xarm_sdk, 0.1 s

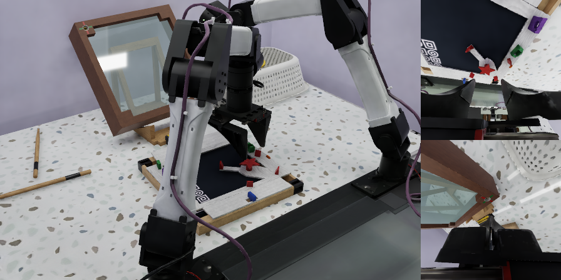R 471 -110 108, 47 7 -88, -57 -74 -36, 0. L 197 -34 89, -1 0 -100, 27 -96 0, 65. Camera -515 570 654, 71 -49 -51, -57 -82 0
right.set_servo_cartesian([471.2, -110.1, 107.9, -157.7, -18.0, -44.8])
right.set_gripper_position(0)
left.set_servo_cartesian([197.5, -34.2, 88.5, -179.8, 0.3, 15.8])
left.set_gripper_position(643)

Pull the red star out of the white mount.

right.set_servo_cartesian([501.0, -146.9, 163.1, -148.6, -17.6, -54.8])
left.set_servo_cartesian([197.6, -33.1, 91.9, -180.2, 0.3, 15.6])
left.set_gripper_position(652)
